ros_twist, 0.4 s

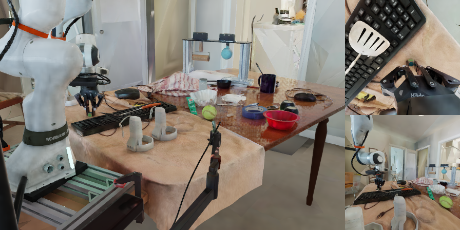R 425 232 22, -2 0 -100, -33 95 0, 19. Camera -578 -729 492, 83 45 -34, 48 -88 0

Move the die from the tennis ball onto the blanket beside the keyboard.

twist: {linear: {x: 0.003, y: 0.002, z: 0.002}, angular: {x: 0.00, y: 0.00, z: 0.00}}
gripper: {position: 0.000}
